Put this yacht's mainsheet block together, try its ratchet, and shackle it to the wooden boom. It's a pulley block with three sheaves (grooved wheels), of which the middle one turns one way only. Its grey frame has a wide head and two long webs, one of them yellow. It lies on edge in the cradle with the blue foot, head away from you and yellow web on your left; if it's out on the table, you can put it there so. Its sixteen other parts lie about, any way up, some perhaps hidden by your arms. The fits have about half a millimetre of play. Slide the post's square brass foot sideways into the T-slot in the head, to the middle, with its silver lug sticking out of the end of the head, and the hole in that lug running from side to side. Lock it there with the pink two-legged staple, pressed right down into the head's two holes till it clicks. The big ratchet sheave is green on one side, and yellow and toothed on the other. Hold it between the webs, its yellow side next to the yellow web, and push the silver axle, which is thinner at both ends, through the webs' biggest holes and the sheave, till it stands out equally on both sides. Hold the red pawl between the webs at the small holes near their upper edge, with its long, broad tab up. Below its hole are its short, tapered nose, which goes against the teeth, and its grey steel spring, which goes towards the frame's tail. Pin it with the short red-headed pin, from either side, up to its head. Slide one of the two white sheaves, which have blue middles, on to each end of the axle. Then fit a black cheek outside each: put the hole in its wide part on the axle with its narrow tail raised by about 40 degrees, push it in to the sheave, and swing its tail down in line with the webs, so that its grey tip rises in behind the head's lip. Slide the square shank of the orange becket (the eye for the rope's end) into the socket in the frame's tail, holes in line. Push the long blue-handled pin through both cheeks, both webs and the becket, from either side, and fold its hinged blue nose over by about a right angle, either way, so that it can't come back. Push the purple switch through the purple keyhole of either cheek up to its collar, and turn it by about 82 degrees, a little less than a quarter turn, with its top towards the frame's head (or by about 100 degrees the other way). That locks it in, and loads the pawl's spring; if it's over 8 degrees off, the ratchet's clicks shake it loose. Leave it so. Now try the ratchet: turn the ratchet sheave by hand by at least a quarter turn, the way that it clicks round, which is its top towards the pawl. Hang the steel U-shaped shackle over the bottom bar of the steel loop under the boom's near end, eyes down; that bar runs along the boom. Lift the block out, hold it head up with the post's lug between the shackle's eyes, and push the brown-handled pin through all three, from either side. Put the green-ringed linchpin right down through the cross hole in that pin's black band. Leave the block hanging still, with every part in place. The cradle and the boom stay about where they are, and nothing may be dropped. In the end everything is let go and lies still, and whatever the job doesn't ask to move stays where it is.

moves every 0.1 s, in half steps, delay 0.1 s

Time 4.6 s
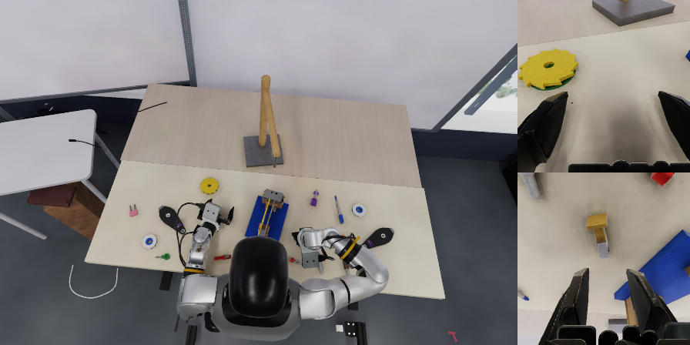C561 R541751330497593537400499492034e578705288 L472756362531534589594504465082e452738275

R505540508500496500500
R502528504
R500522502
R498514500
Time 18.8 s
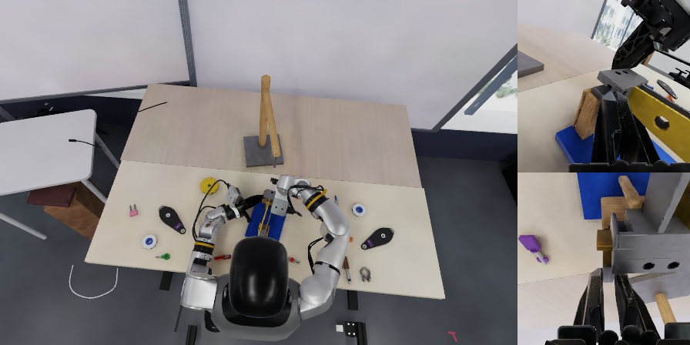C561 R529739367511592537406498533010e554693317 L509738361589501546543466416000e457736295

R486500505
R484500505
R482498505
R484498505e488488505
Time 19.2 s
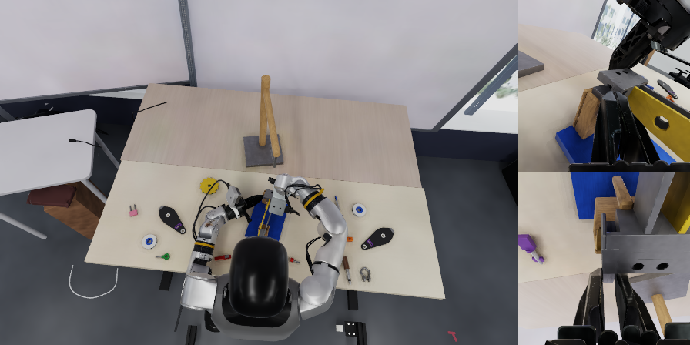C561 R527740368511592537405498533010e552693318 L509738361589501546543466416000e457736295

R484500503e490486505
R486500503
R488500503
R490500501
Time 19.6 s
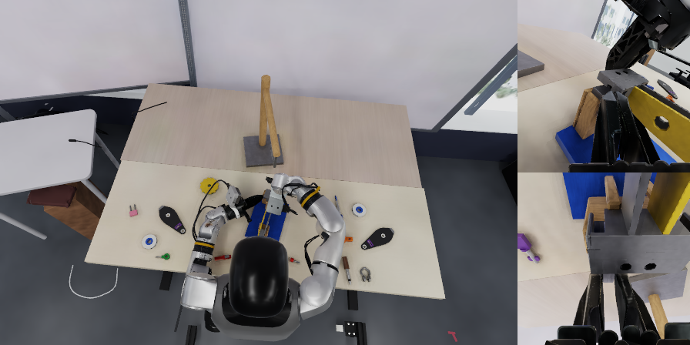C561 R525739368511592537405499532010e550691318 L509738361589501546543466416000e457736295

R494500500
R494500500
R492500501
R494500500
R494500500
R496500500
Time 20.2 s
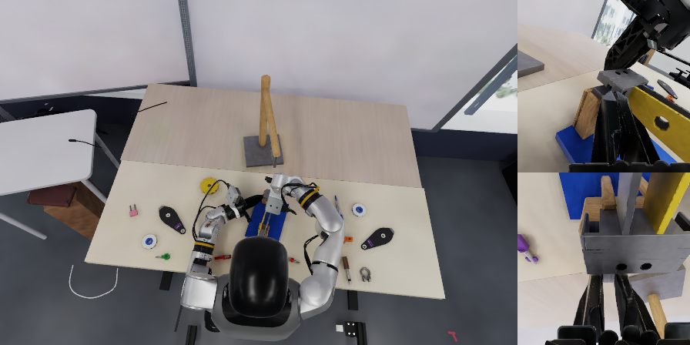C561 R525739369511592537405498532010e550691318 L509738361589501546543466416000e457736295

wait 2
R494500500
R488500503
R486498505
R486500505
R490500503
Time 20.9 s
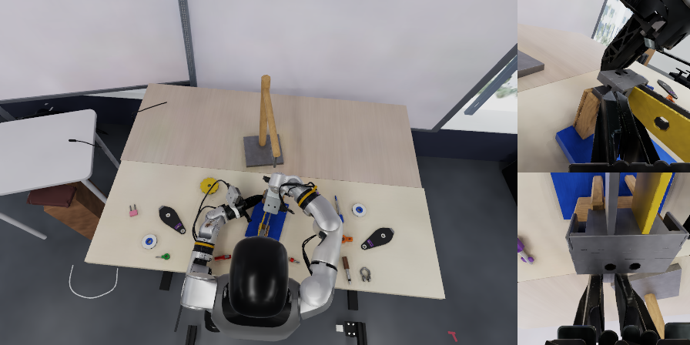C561 R523739369510592537405498533010e548691319 L509738361589501546543466416000e457736295

R492500503
R494500500
R496500500
hold
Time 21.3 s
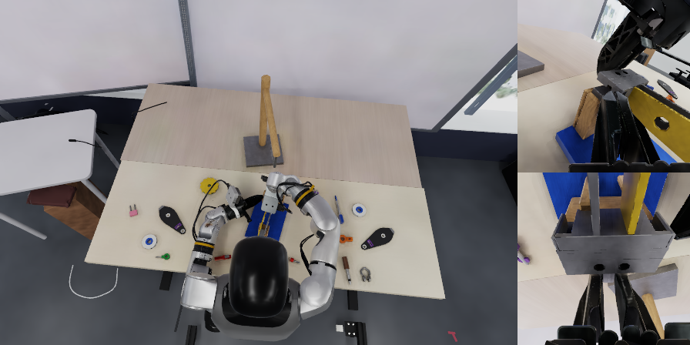C561 R521739370510592537406497533010e547691319 L509738361589501546543466416000e457736295

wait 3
R500500500500500500514 L490500503
R500500500500500500507 L480502505
L454502503500498500540
R506502500 L432500501500494502540
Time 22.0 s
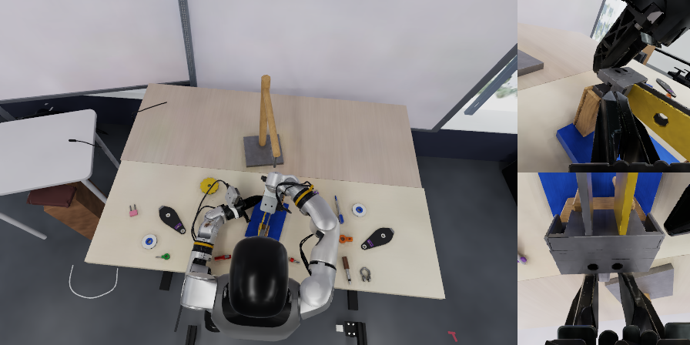C561 R520739370509592538405497532017e546691319 L507738361589501545543466416006e456736294

R506502500 L405504495492482507538
R504502500 L389506492487472511519
R504492496 L369506491481460517506
R501482492 L355506494480454522500
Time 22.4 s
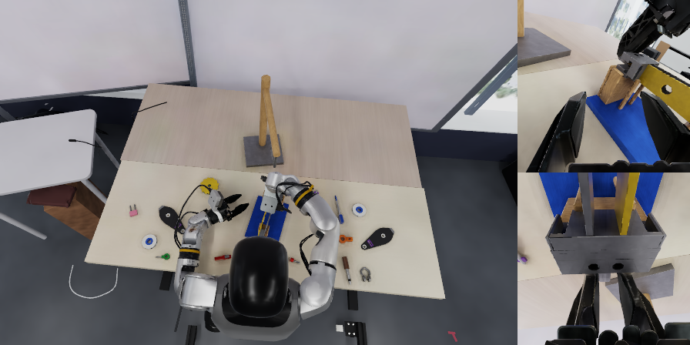C561 R520739370509592537405497532017e547691319 L490741359583510555554464424049e448735288

R499466486498502502500 L345508493478450526500
R497454482 L341510494476448526500
R500456476499510512500e533468488 L341510492476448526500
R506464469500518522500e547472483 L339512490476446526500
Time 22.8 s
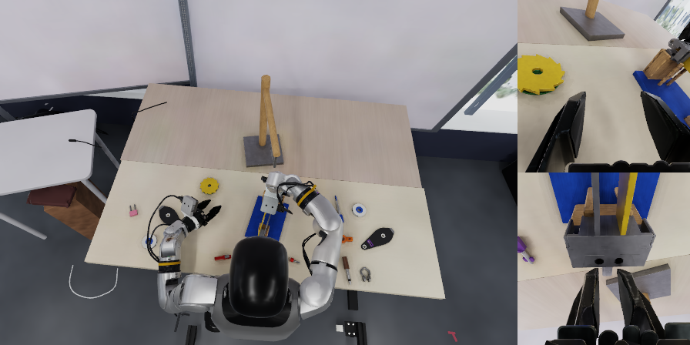C561 R520735366508593535405496532017e549689318 L464744357561531573578465449049e440732279

R509480463496522528500 L337514488476446526500
R505488462496522530500 L333514486476446528500
R503488464496522532500 L331516486474446528500
R506486466496524534500 L326520483472444528500
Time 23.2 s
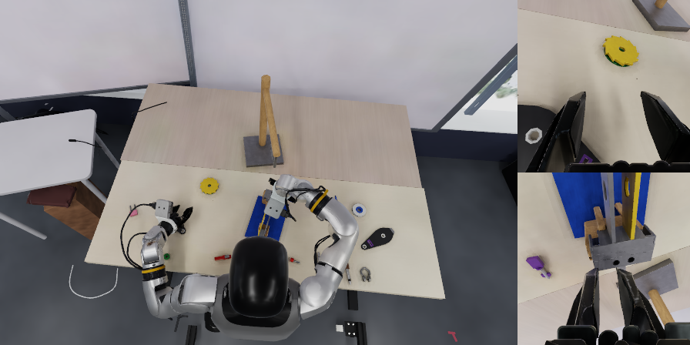C561 R523732359499595531412484544017e559687314 L437747355532550581594473479049e434728276

R507486461495528540500 L324522481472444528500
R509484457495530544500e557496450 L324520479472444530500
R510480449494536551500e563494435 L340516480476448526500
R512482443492538555500 L358514478478454524500
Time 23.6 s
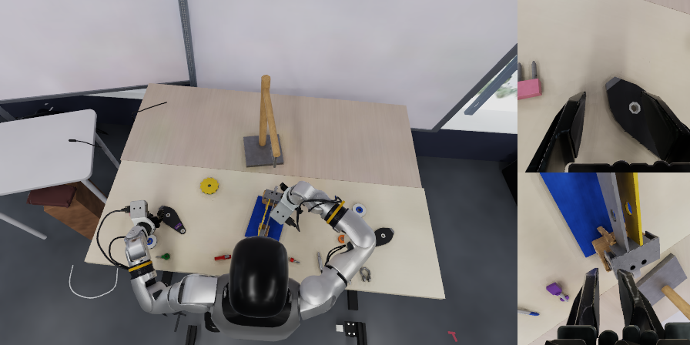C561 R526731351481594529427467560017e569688306 L410751352499565576599488512049e430723279

R514486441490542561500 L392510480483464519500
R514480449493542563500 L416506482487474517500
R515480457493544563500 L449500488493484511500
R513480461493542563500 L465494491497492508500
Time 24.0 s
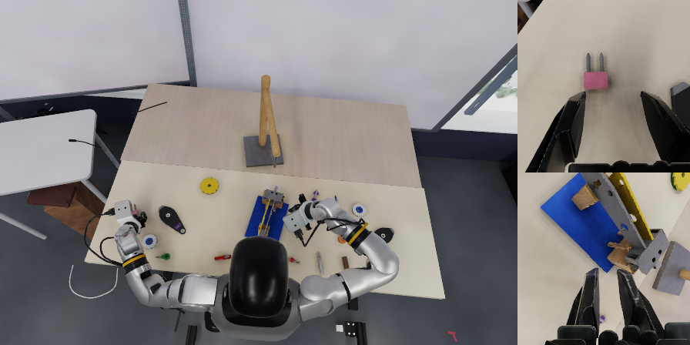C561 R531730341458585530462453580017e579686290 L396754350481571568595497530049e428721283

R516484471493542565500 L477492494498496506500
R518486477493542565500 L480488495498496506500
R523490486491544565500 L481490493498496506500
R532492494491546563500 L482488495500496506500
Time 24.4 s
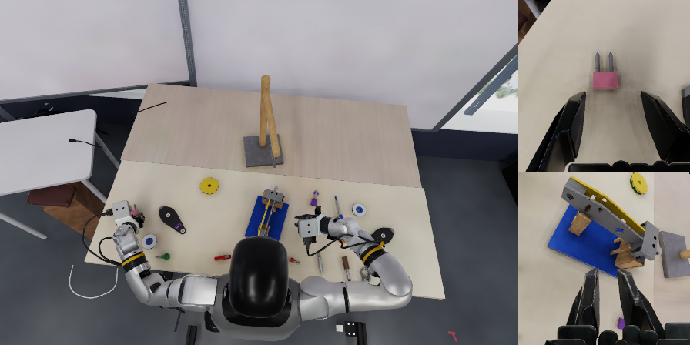C561 R534729334437567539503452588017e581682276 L394754350479572566595499531049e428720283

R536496499491546563500 L486492497
R540498503489548563500 L490494497
R545500509488548561500 L494498496
R545502509488548561500 L498500496
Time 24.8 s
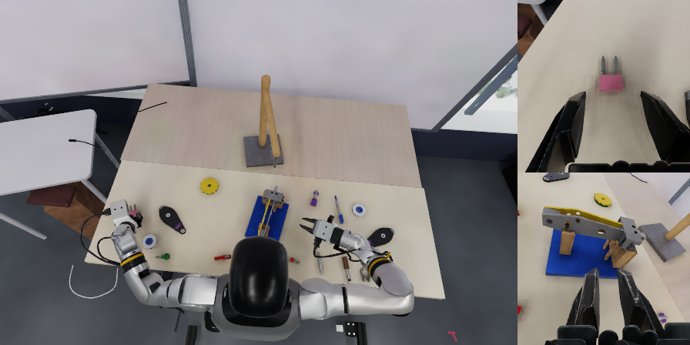C561 R539728333428544554543468584017e581682273 L392753349477571567595500532049e428720283

R545504509488544553500
R543506507488540549500
R534506506491532535500
R526506500492524527500
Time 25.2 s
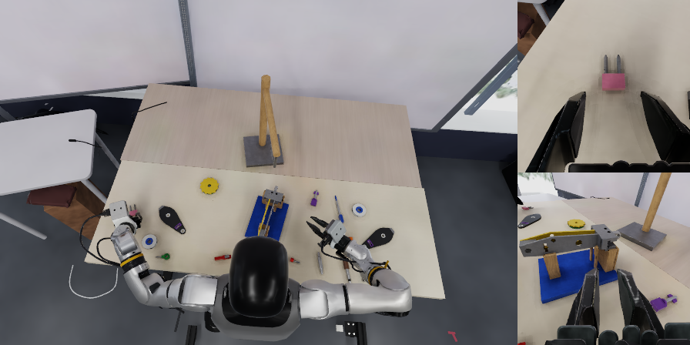C561 R544728335432523569570493571017e582686274 L392753349477571566595501532049e428720283

R518506497495514512500
R512508495496506504500
R506508496
R506508494
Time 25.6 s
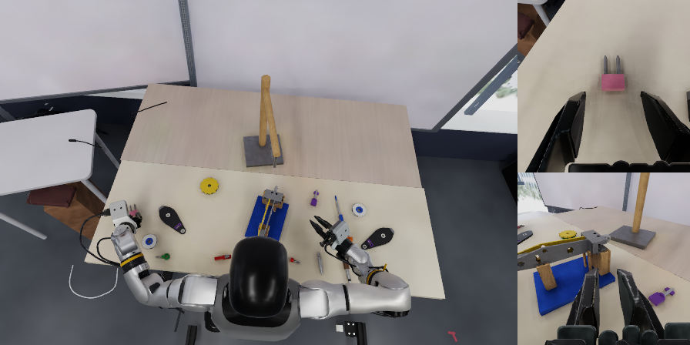C561 R546728336436518574576501565017e582688274 L392753349477571566595501532049e428720283

R506508494
R504510494
R504508496
R502506496
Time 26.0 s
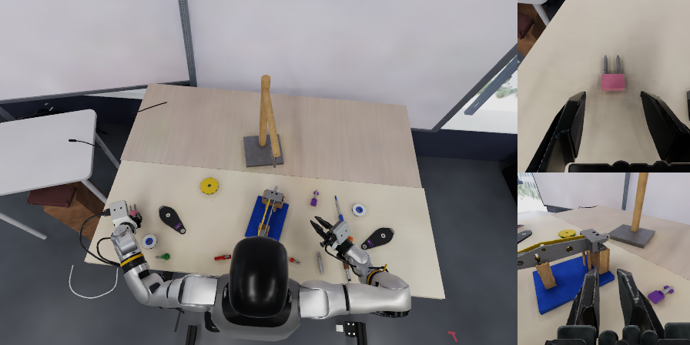C561 R547729336436519575576501565017e582688274 L392753349477571566595501532049e428720283

R502504498
hold
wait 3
L497518514
L494536527500498498500
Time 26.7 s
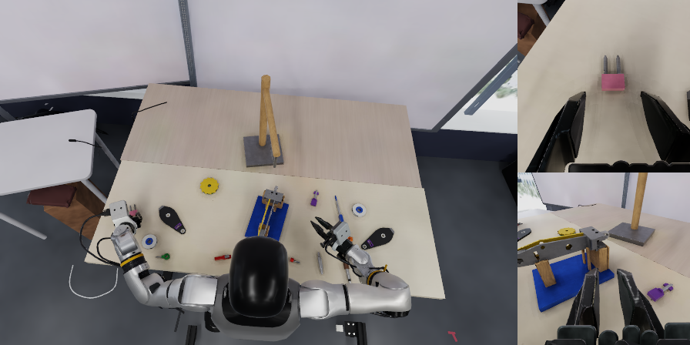C561 R547729336436520575576501565017e582688274 L392753349477571567595501532049e428720284

L492540527
L493538517
L497528510
L499522508
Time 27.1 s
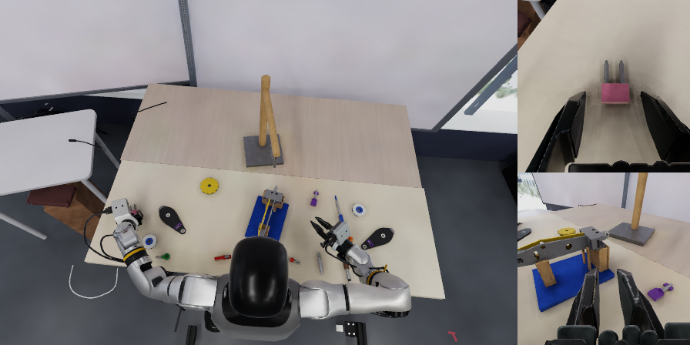C561 R547729336436520574576501565017e582688274 L391759353476571566594500534049e429720288

L500512506
L502506504
L504504504498502500464
L504504502498500500464
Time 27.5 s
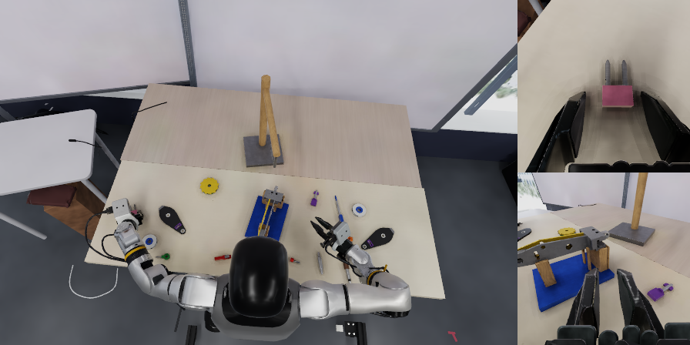C561 R547729336436520574576501565017e582688274 L390760354476571566594500534042e429720290

L504504502498500500478
L504504502498500500488
L504504502498502500489
L504504502498502500488
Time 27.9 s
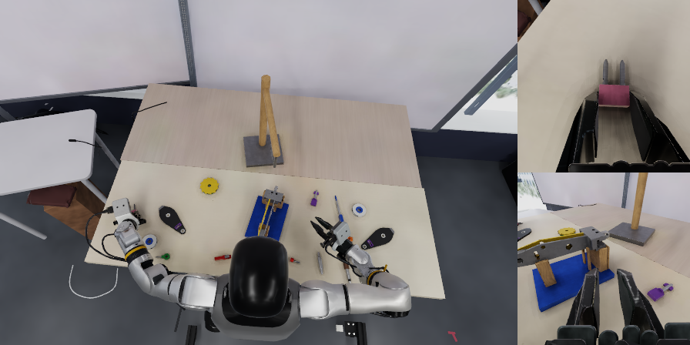C561 R547729336436520574576501565017e582688274 L390760354476571566594501534026e429720290

L504490496
L503478488
L503454488
L500430494
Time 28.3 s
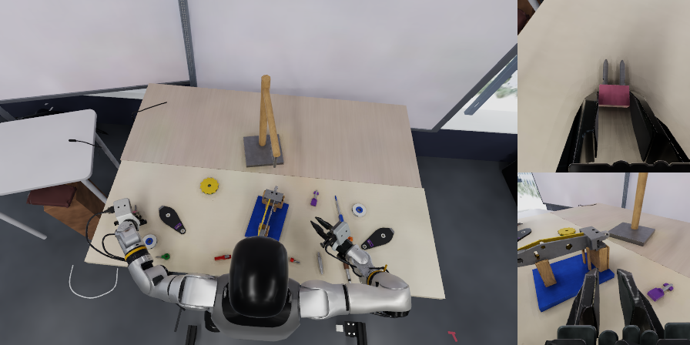C561 R547729336436520574576501565017e582688274 L392760353477573564594501533026e429720289

L496440502
L498468502
L496488502
L494488502
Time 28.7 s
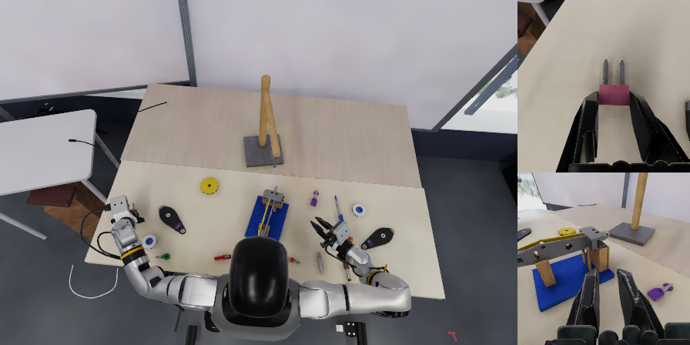C561 R547729336436520574576501565017e582688274 L392753352477573564594501533026e427718288

L494488502
L494488502
L496490502
L496494502
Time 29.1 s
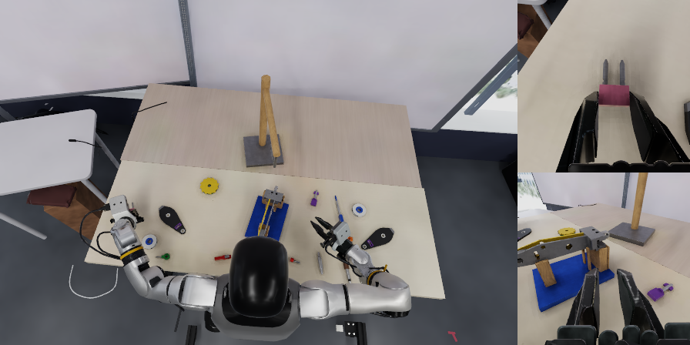C561 R547729336436520574576501565017e582688274 L392752353477572565594501533026e427718288

L498496500
hold
hold
hold
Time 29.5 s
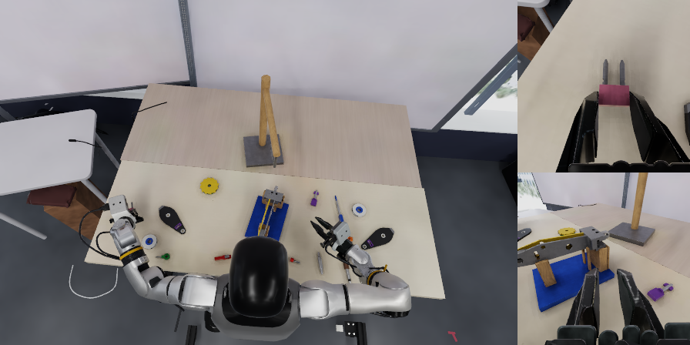C561 R547729336436520574576501565017e582688274 L391751353476572565594501533026e427718287

hold
L525486506504514506490
L549470514509526513490
L588446528516548523490
L619432535520562527490
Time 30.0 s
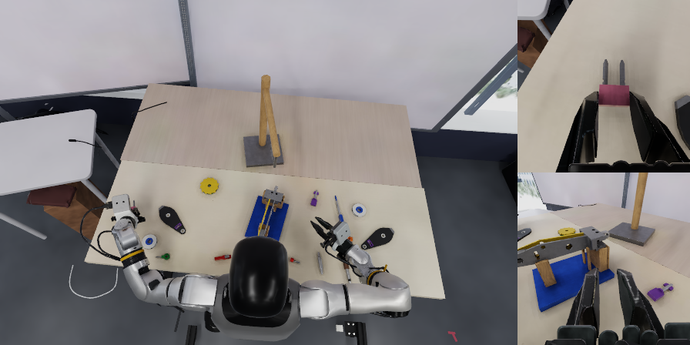C561 R547729336436520574576501565017e582688274 L395748354478568570597507524026e427718285

L635424538522570530490
L639420540524572532490
L637420538525572534490
L635424534523572534490
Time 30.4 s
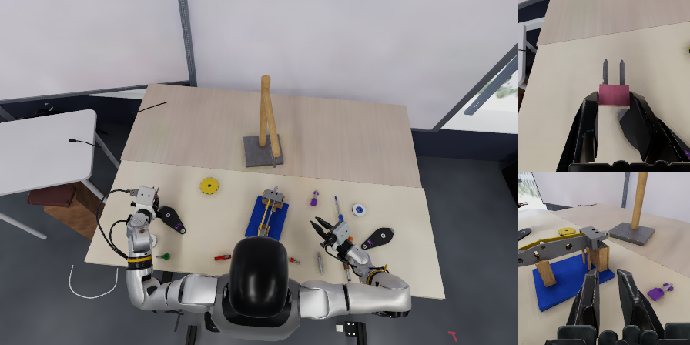C561 R547729336436520574576501565017e582688274 L418734361499556583596524485026e426717281

L631428531523570534490
L627428531523570536490
L622440527521568539490
L616450522519564543490
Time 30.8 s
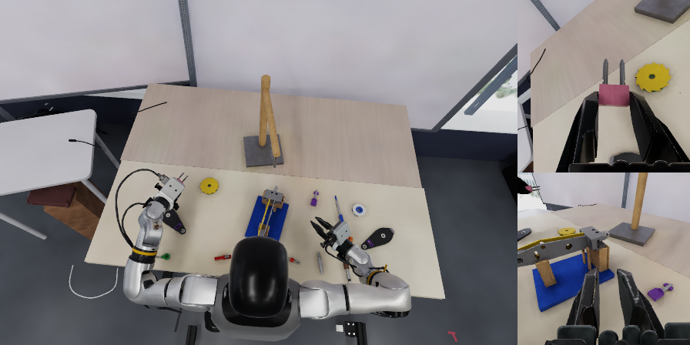C561 R547729336436520574576501565017e582688274 L442720367526546585573548452026e424711286

L609466514517562545490
L603474513520560549490
L597486509518558551490
L589494508518554555490
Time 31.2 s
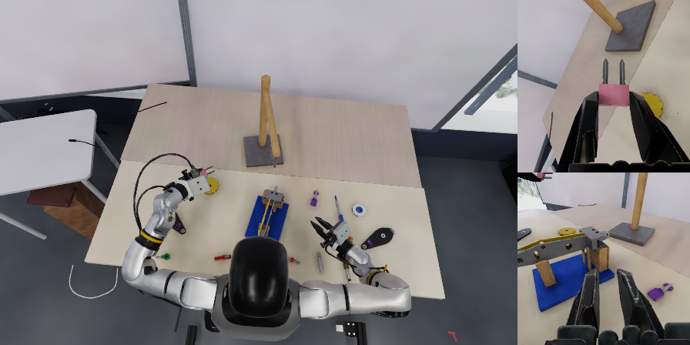C561 R547729336436520574576501565017e582688274 L463711370546545576533571438026e424704295

L582504502518552557490
L578510502518550559490
L576516498518548561490
L572518499521546563490
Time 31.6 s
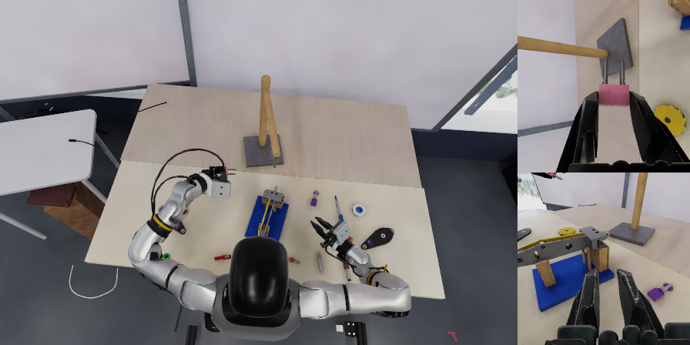C561 R547729336436520574576501565017e582688274 L480709369554554565485582444026e428700305

L568524495523544563490
L568526495525544562490
L566526495525542564490
L564524495527542564490
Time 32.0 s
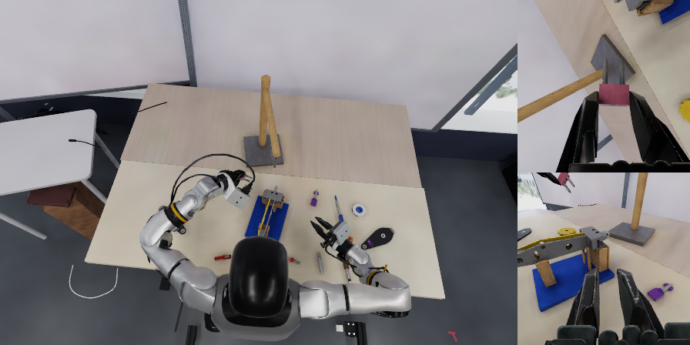C561 R547729336436520574576501565017e582688274 L494713367550565557441574467026e435697314

L562526495527542566490
L562526495527542566490
L560522496527540562490
L556520498526536558490
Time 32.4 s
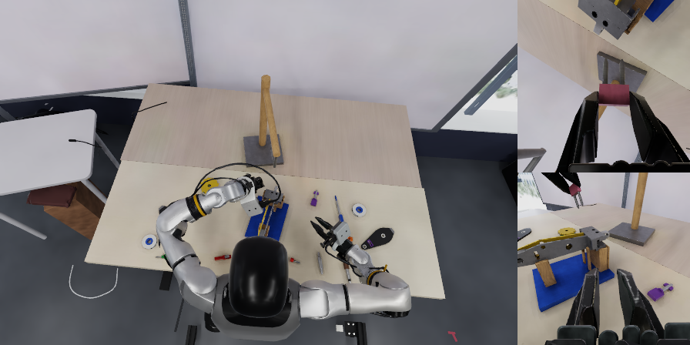C561 R547729336436520574576501565017e582688274 L506718364539574555412548498026e446694322

L552518498524534554490
L548514501524532550490
L538512503519524541490
L531510506516518531490
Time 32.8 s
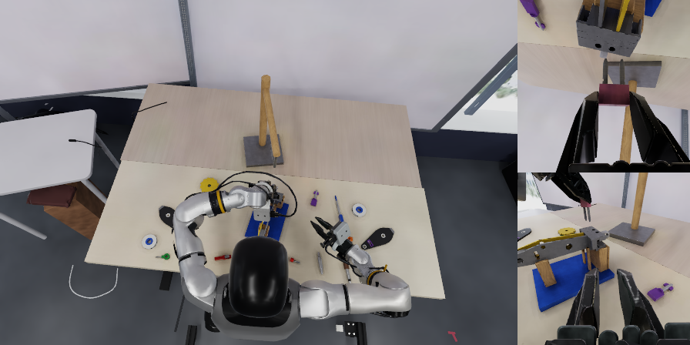C561 R547729336436520574576501565017e582688274 L516722361527577557404517524026e458691326

L519510507511510519490
L513508507509504509490
L511500507506502504490e510488501
L511494507e508488501
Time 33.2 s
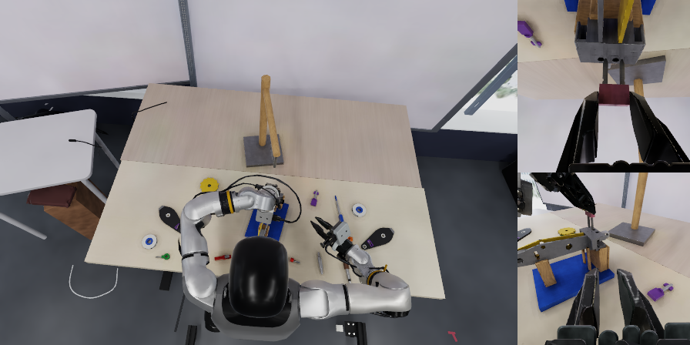C561 R547729336436520574576501565017e582688274 L518726361522578559405504531026e462690327

L509492507
L507490508
L507488508
L506488506
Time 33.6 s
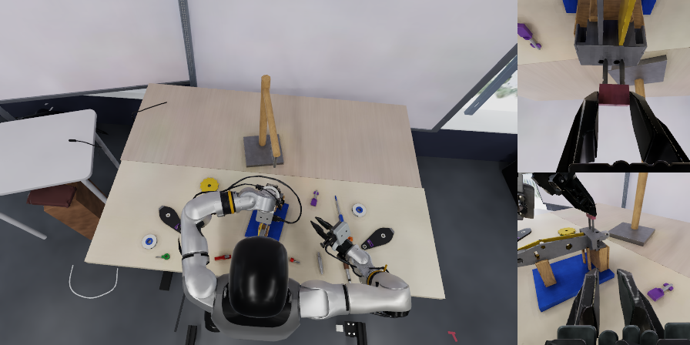C561 R547729336436520574576501565017e582688274 L518727361522578559405503532026e463689327

L506490504
L506492502
L504494502
L502496502
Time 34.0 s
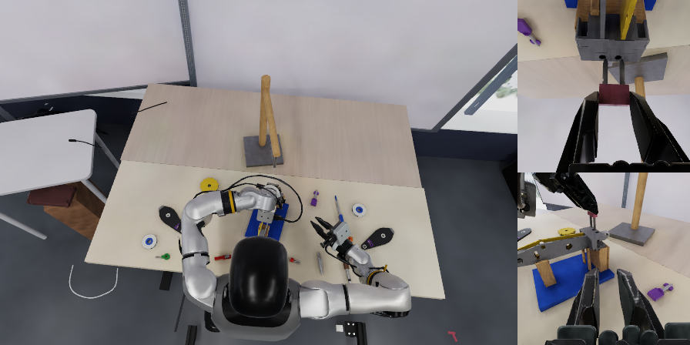C561 R547729336436520574576501565017e582688274 L519726362522577560405503531026e463689327

hold
hold
L504500502
L506500502500502498490
L504502502
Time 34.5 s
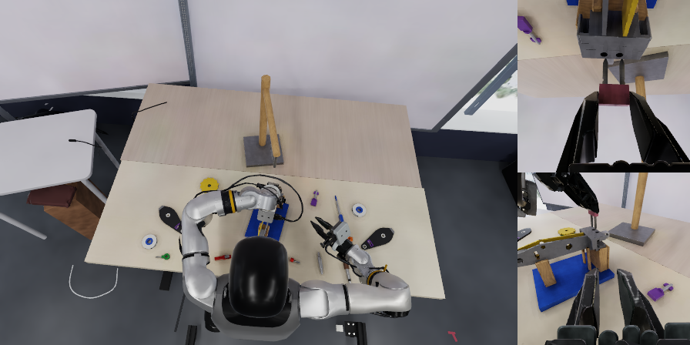C561 R547729336436520574576501565017e582688274 L519725362523577560405504531026e464689327

L500504502
L498504502
L498504502
L496504502
